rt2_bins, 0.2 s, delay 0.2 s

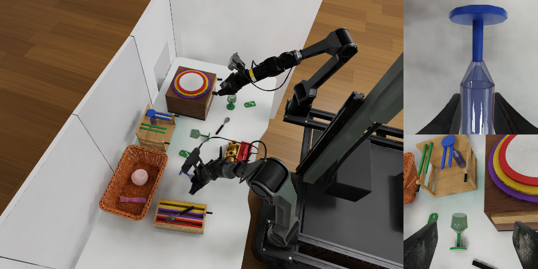R 346 -179 235, 76 28 -58, 7 -93 -36, 64. L 349 173 49, 34 -8 -94, -26 -97 -1, 27. Camera 206 568 1107, 15 -50 -85, -96 -29 0

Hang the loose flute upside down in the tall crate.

0 132 146 124 146 131 133 91 132 123 135 129 116 113 255
